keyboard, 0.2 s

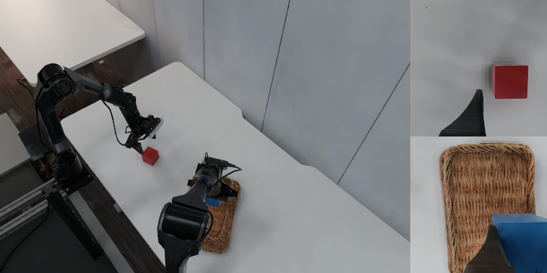R 31 991 549, 9 97 24, 96 -2 -28, 50. L -229 1024 791, 25 96 -12, -46 1 -89, 78. Camera 1121, 0 78 63, 100 0 0

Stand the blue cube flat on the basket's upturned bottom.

R> a6 s2 q1 x41
